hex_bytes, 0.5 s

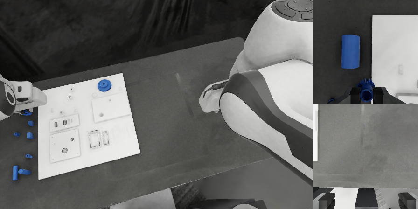R 198 474 228, 2 100 -3, 96 -1 29, 77. L -514 714 316, -2 100 0, 96 2 27, 14. Camera 790, -1 90 43, 100 1 0

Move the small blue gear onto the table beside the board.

80080080080080080001278755E8EC7F5804800DFA
